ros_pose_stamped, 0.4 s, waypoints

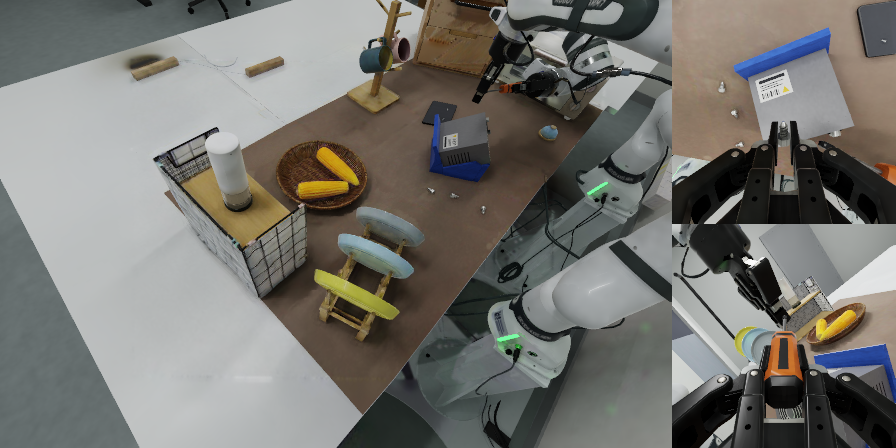R 436 -56 238, 34 93 12, 78 -20 -60, 25. L 476 91 251, 4 6 -100, 19 -98 -5, 14. Camera 254 958 743, 34 -44 -83, -72 -69 8
right_pose: {position: {x: 0.4361, y: -0.0561, z: 0.2378}, orientation: {x: -0.634, y: -0.189, z: -0.445, w: 0.603}}
right_gripper: {position: 0.0249}
left_pose: {position: {x: 0.4758, y: 0.0906, z: 0.2510}, orientation: {x: -0.995, y: -0.096, z: -0.021, w: 0.026}}
left_gripper: {position: 0.0138}

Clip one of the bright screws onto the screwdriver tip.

right_pose: {position: {x: 0.4357, y: -0.0562, z: 0.2386}, orientation: {x: -0.634, y: -0.192, z: -0.445, w: 0.603}}
right_gripper: {position: 0.0003}
left_pose: {position: {x: 0.4872, y: 0.0932, z: 0.2650}, orientation: {x: -0.994, y: 0.092, z: -0.012, w: 0.050}}
left_gripper: {position: 0.0001}
